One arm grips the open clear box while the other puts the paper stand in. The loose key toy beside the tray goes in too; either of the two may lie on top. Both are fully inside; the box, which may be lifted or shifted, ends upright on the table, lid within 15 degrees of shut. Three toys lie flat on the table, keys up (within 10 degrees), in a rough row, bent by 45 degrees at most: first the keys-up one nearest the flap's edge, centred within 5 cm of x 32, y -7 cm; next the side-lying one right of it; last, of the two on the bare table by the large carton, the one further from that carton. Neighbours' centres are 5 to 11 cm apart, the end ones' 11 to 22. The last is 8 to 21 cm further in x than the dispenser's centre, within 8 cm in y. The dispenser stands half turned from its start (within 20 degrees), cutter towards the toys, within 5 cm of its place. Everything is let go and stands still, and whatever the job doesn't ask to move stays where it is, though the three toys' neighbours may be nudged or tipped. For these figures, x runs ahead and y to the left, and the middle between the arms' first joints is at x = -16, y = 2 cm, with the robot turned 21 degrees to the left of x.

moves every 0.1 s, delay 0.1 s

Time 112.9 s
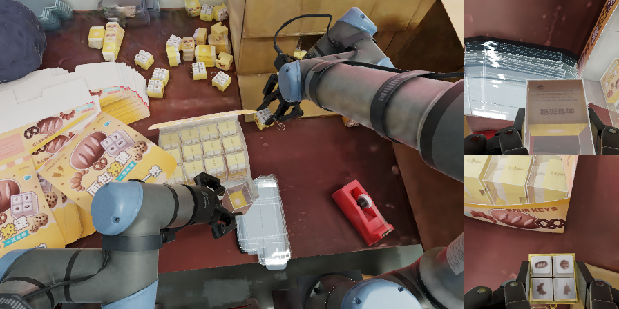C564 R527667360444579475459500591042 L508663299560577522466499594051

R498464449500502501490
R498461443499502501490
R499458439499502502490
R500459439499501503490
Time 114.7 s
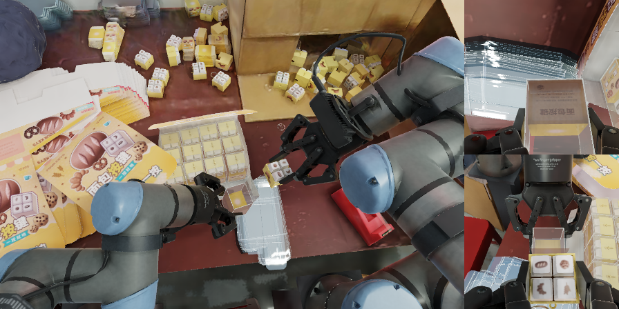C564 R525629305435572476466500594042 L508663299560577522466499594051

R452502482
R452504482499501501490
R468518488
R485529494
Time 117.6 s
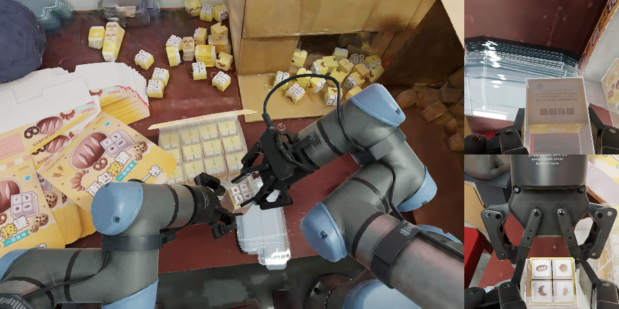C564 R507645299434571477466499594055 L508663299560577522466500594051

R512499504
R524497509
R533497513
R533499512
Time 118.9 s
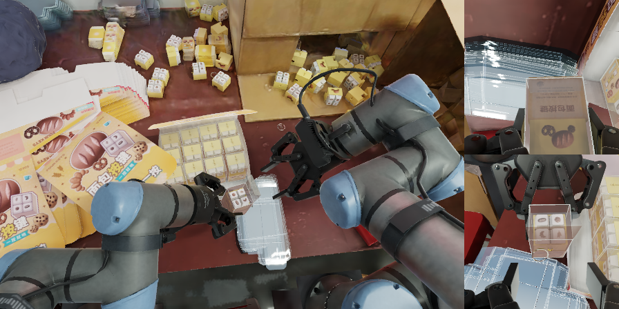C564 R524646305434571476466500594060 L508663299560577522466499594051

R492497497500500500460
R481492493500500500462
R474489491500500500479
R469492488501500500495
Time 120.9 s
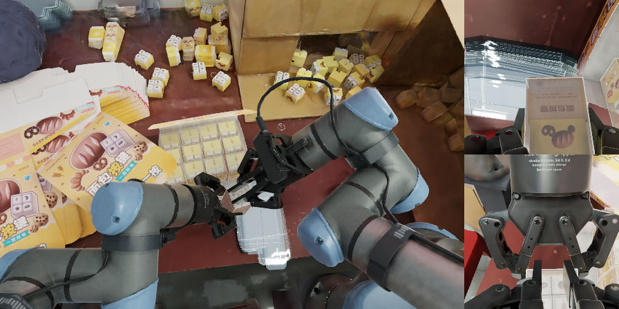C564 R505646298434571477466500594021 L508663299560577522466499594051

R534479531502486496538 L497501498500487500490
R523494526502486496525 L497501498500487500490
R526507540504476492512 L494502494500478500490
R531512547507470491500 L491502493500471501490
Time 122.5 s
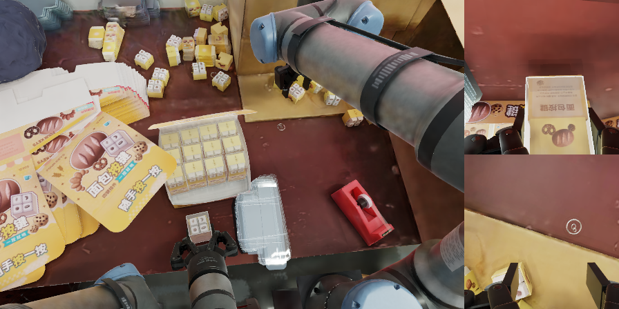C564 R551660380506599489412499452060 L487674286484570570402499479051

R517511540509477507500 L499513499
R507505520504489504500 L500508500
R503503509501495501500 L499504500
hold
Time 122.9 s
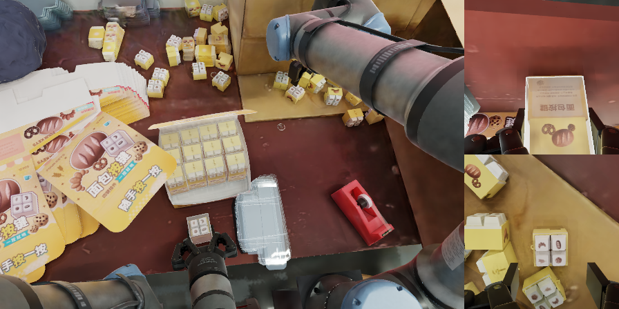C564 R556664392500600500428500431060 L487678287484569570402499479051

hold
hold
hold
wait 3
R500515499 L500500499500500500521
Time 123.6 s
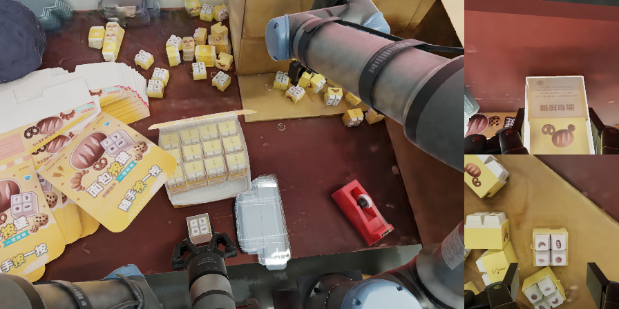C564 R556664392500600500428500430060 L487678287484569570402499479051

R500531498500499500500 L500500499500500500521
R500540498 L500500499500500500521
R500536499 L500499500500500500515
R500528499 L503487488
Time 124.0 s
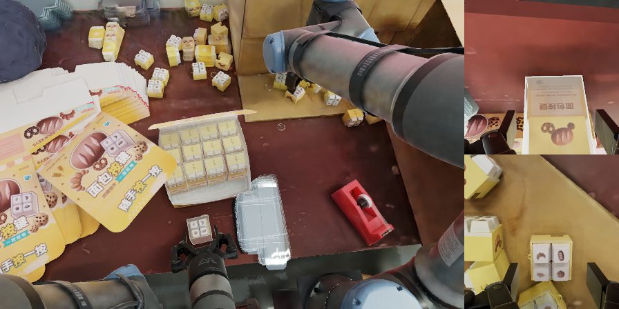C564 R556674392500600500429500430060 L487678286484569570402499479071

R500523499 L506475475
R500513499 L510458467
R500506499 L509451468
L507454475
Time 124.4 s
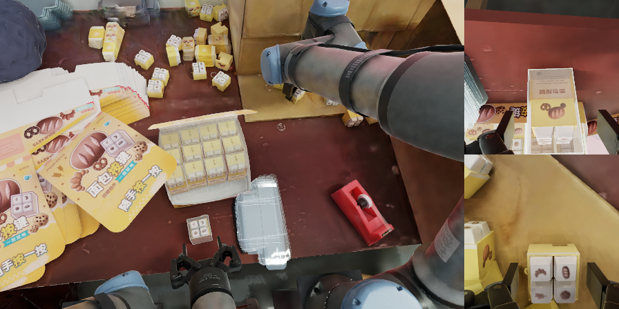C564 R556681392500600500429500430060 L489669278484570570402498479072

L505463481
L503481492
L502491497
hold
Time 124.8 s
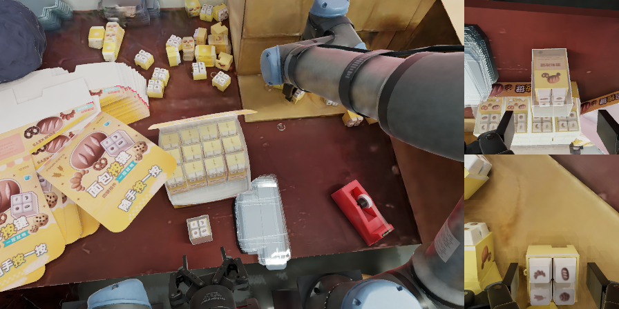C564 R556681392500600499429500430060 L490657271484570570402499479072

hold
R500499500501500500460
R500499500500500500460
R500499500500500500460
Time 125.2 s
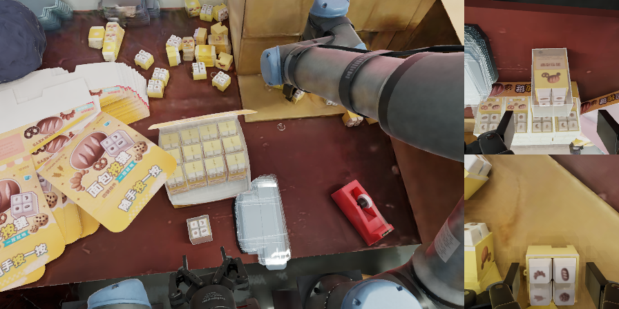C564 R556681392500600500429500430050 L490657271484569570402499479072

R500499501500500500460
R501500500500500500460
R501500500500500500460
R501489500
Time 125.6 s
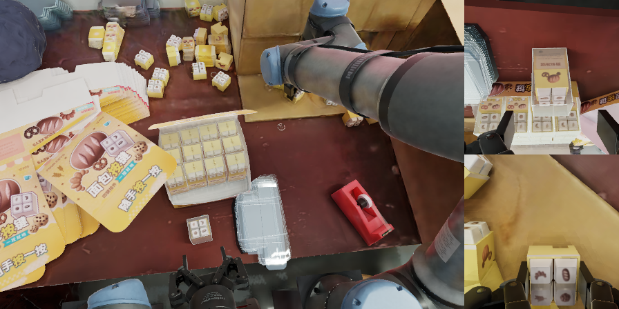C564 R556681392500600500429500430042 L490657271484569570402499479072

R500477500
R500466501
R500464501
R500476501
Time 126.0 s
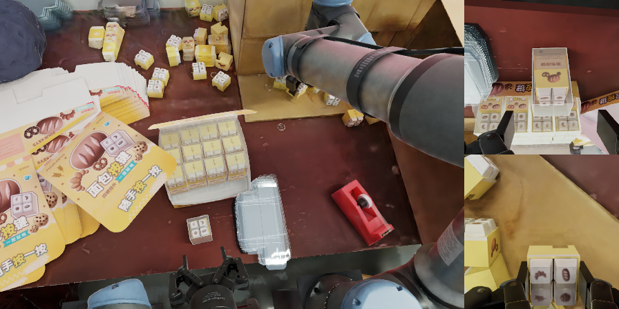C564 R556673392500600500429500430042 L490657271484569570402499479072

R500489500
hold
hold
R498500481502491502490
R496500462503482504490
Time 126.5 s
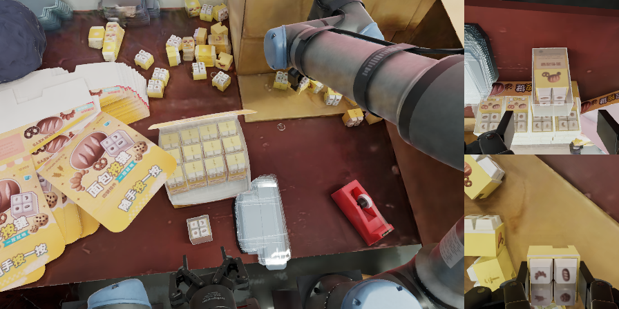C564 R556669391500600500430500429042 L490657271484569570402499479072

R493502441504474506490
R490504436504472507490
R489506430502471504490
R489505430500471500490
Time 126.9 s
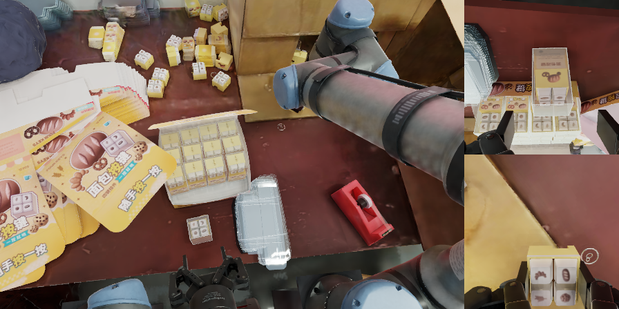C564 R553670371493600503455500411042 L490657271484569570402499479072

R490508436499474494490
R491510441498476490490
R495519465499486492490
R498524484499493497490
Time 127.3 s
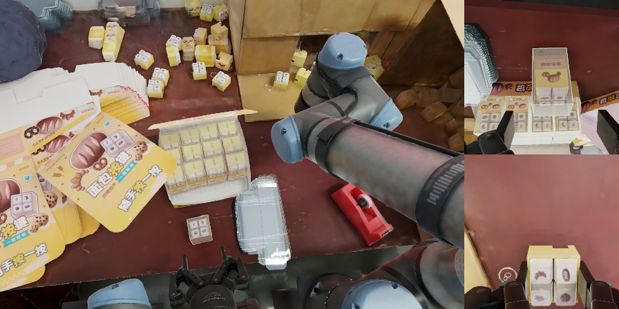C564 R550673348499600500485500401042 L490657271484569570402499479072

R500524500
R500519499
R501511500
R501505499
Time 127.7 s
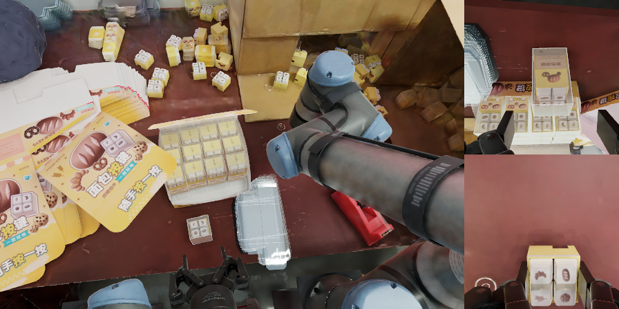C564 R549680346500600500488500401042 L490657271484569570402499479072

hold
hold
hold
R500501500500500500516
R500500500500500500516
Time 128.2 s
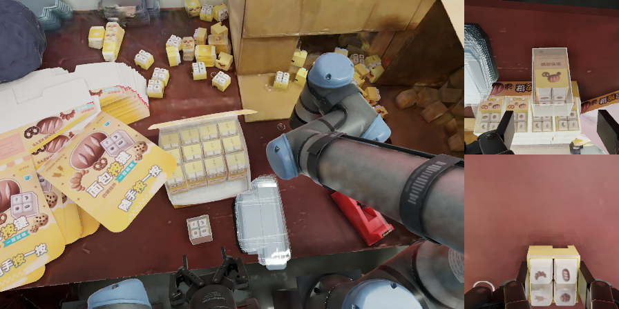C564 R549681346500600500488500401042 L490657271484569570402499479072

R500500500500500500516
R500500500500500499509
R500484500
R500468501500501500500
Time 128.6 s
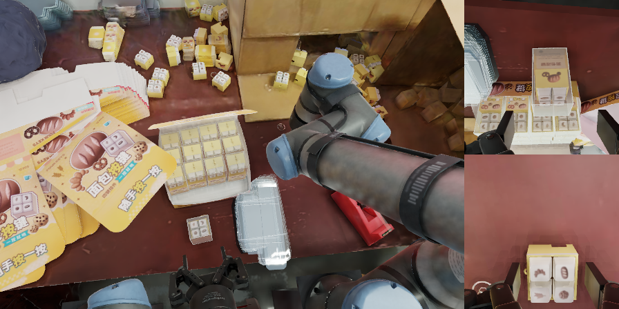C564 R550681346501600500488500401058 L490657271484569570402499479072

R509463510501513506500
R518473518502525511500
R528486526505535515500
R529491528507537515500
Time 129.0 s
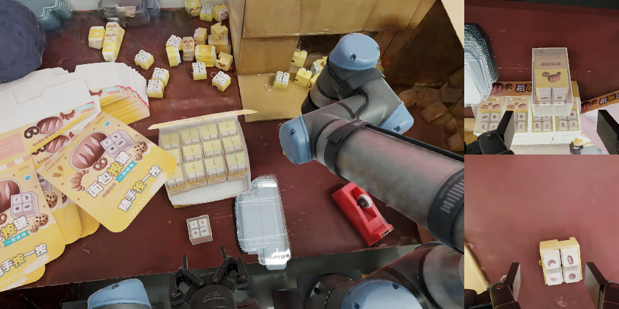C564 R554670350492600502469500405058 L490657271484569570402499479072

R531496529509539514500
R531497528510539514500
R531498528512539512500
R532498528513539511500
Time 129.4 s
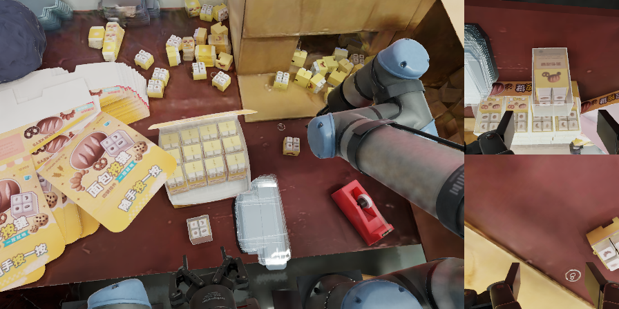C564 R565668360480596522428501431058 L490657271484569570402499479072

R532497529514539508500
R533497529515539507500
R531497527515537505500
R530498525515535503500
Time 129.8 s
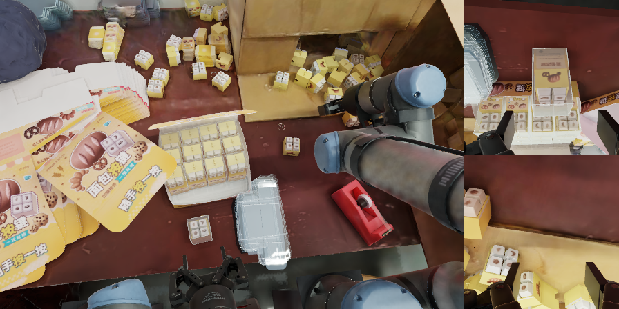C564 R576666371487587547404500474058 L490657271484569570402499479072

R522498519511527501500
R517499514509521500500
R508500507504510500500
R503501503502504500500
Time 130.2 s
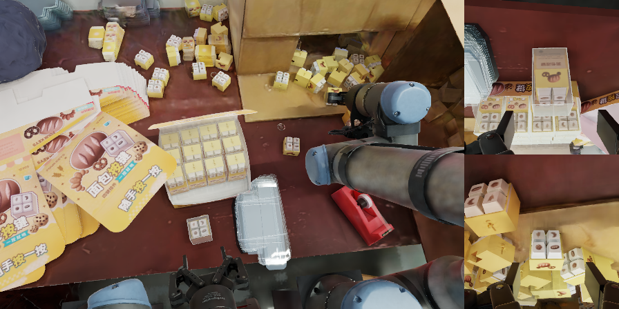C564 R584665378504579561400500506058 L490657271484569570402499479072

hold
hold
hold
R501513510
R501525519
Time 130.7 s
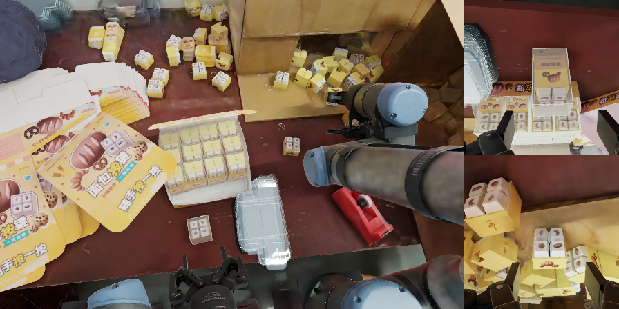C564 R585666378505579561400500508058 L490657271484569570402499479072

R502531524
R501527521
R502521517
R501518514
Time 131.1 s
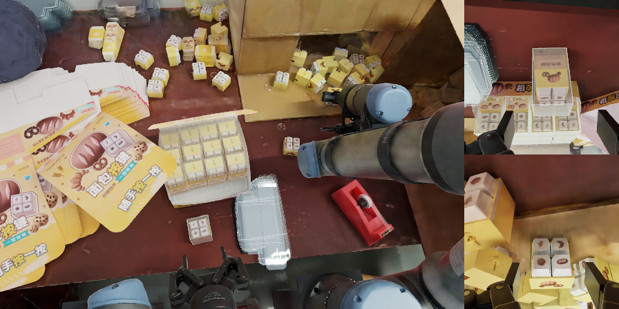C564 R585676386505579561400500508058 L490657271484569570402499479072

R501510508
R500505504
hold
hold
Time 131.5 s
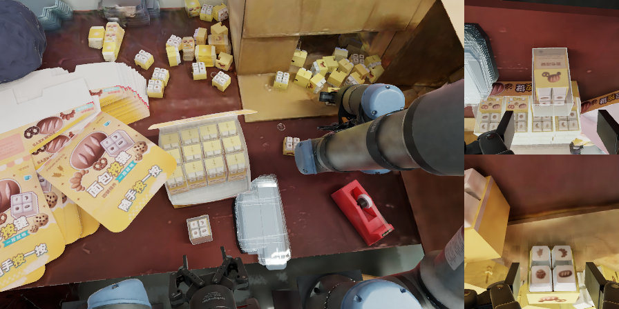C564 R585679389505579561400500508058 L490657271484569570402499479072

R500500500500501500460
R500499500500501500460
R500499500500500500460
R500499499500500500460
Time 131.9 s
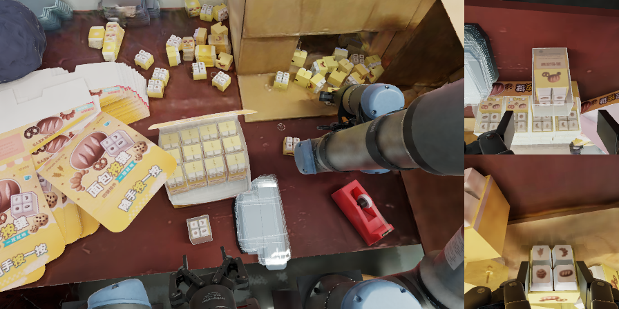C564 R585679389506579561400500509042 L490657271484569570402499479072

R500499500500500500460
R500499500500500500460
R499488497
R499476494
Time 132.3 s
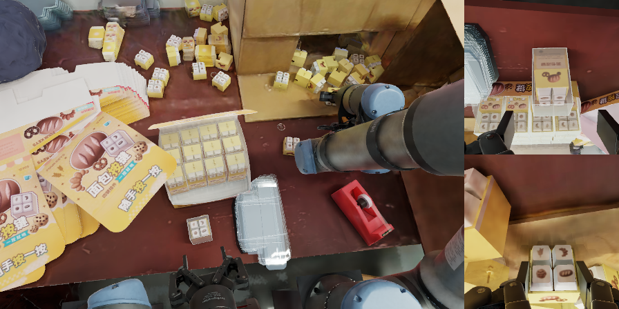C564 R586679389505579561400500509042 L490657271484569570402499479072

R499465492
R499464492
R499477494
R499490497
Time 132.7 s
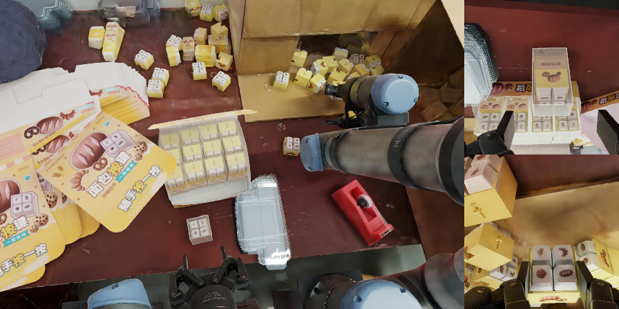C564 R585668386505579561400500508042 L490657271484569570402499479072

hold
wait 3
R496502488488502501490
R493504477476503502490
R488502466464505505490
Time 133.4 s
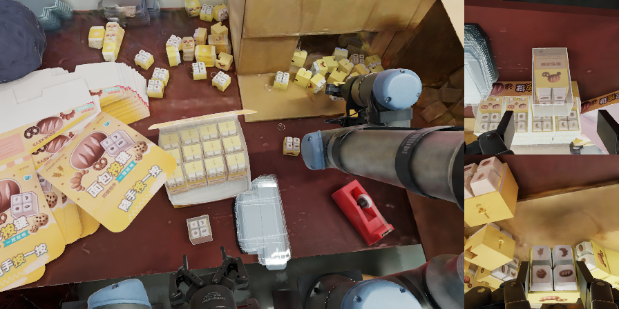C564 R585668383506584554400500510042 L490657271484569570402499479072

R487502463460505506490
R486501459457506506490
R486502459457506506490
R486503459457506507490
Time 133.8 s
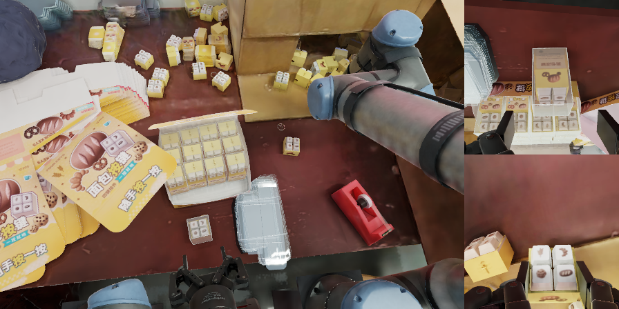C564 R580669369501600506401500516042 L490657271484569570402499479072

R487503460458507509490
R486502460458506510490
R486502459458506510490
R487505462460505510490
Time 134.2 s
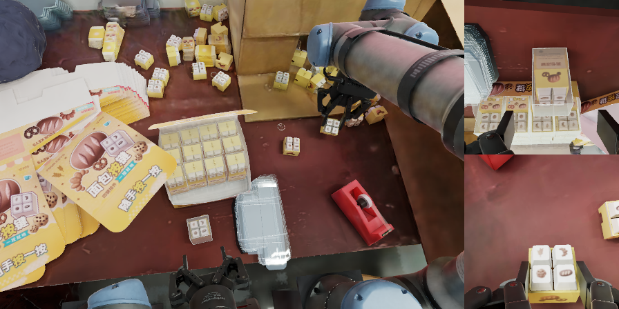C564 R574670354489588453403500524042 L490657271484569570402499479072

R488508465463505510490
R493518480478503507490
R497525492491502503490
R500525500
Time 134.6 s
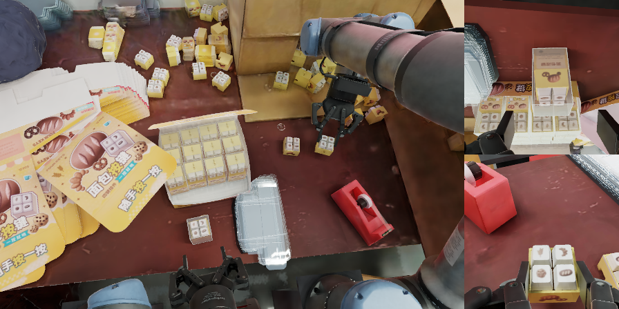C564 R570674343478562425404500529042 L490657271484569570402499479072

R500520499
R500510499
R500505499
hold
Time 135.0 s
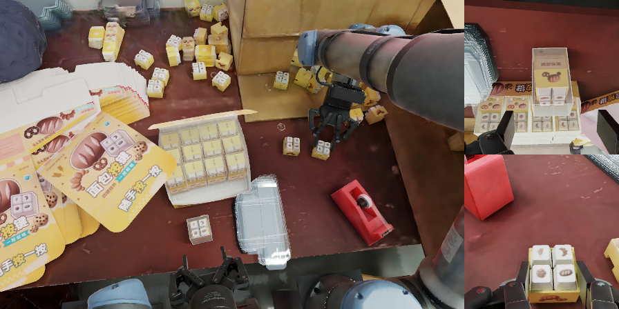C564 R570680343477562425404500529042 L490657271484569570402499479072

hold
R500500500500500500516
R500500500500500500516
R500500500500500500516
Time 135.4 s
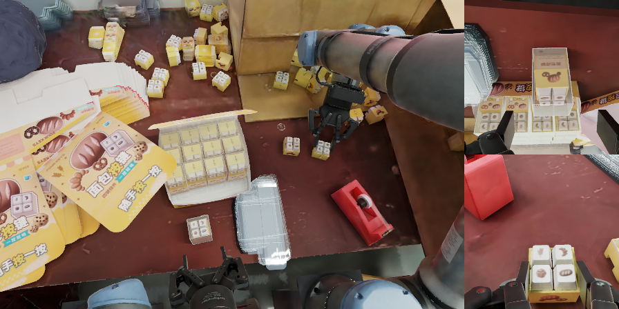C564 R570680343477562425404500529045 L490657271484569570402499479072

R500499500500500500509
R502483504
R503467509
R513465513514496496500
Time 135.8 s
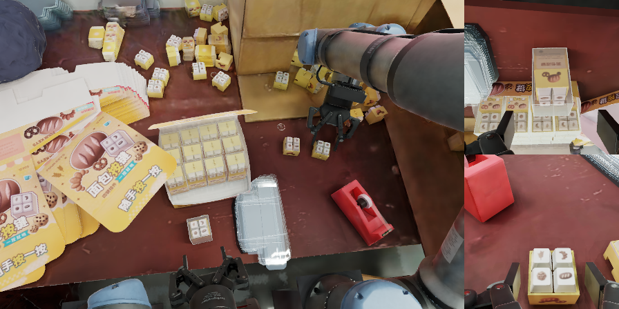C564 R571677344477561424404500529058 L490657271484569570402499479072

R521476512528493493500
R527489510540490491500
R527496509541490492500
R524499508543489493500
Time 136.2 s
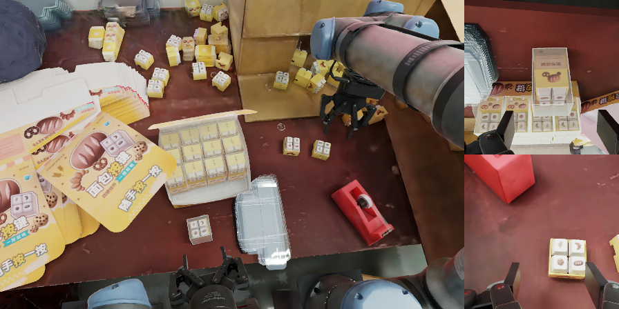C564 R578670348489585449402500520058 L490657271484569570402499479072

R520498508543488494500
R516497508543487496500
R514497508542487497500
R518496510542487500500
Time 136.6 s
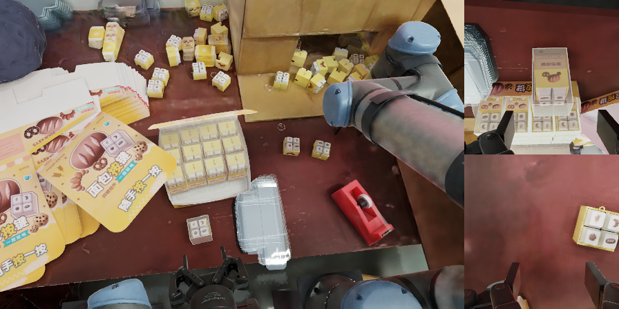C564 R585669351500600500400500505058 L490657271484569570402499479072

R523495512543486501500
R530495514541487503500
R532495514539488504500
R528496511530490504500
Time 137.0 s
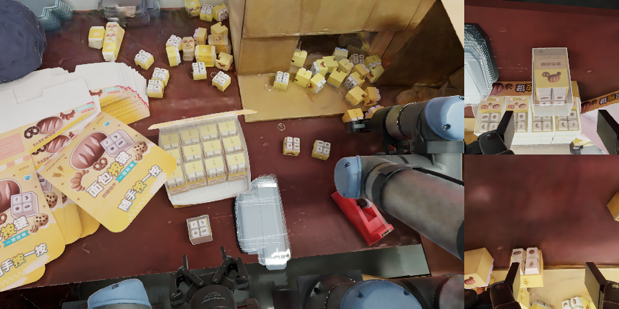C564 R594667356493586551401500488058 L490657271484569570402499479072

R521498507523492504500
R510499504511496502500
R505501501504499501500
hold
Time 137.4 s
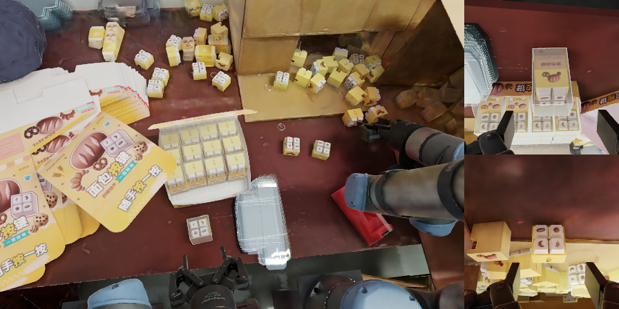C564 R601667359485569570402500479058 L490657271484569570402499479072

hold
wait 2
R498510512
R495521523
R493527529
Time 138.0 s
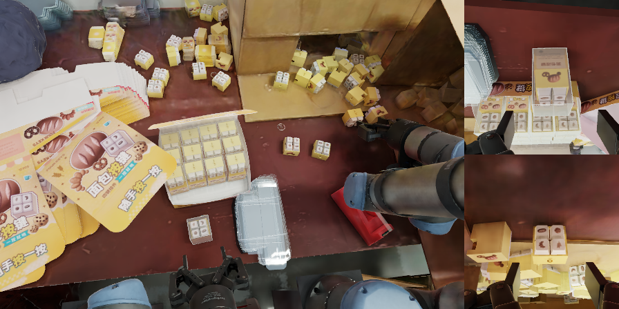C564 R601669361485570570402500480058 L490657271484569570402499479072

R494525525
R496520520
R496517516
R498509509
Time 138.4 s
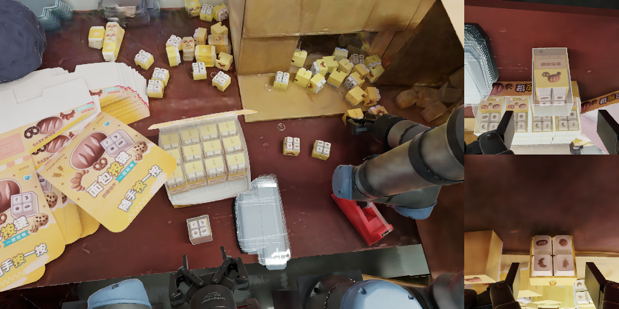C564 R599677370485570570402500480058 L490657271484569570402499479072

R498504503
hold
hold
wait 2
R500500500500501500460
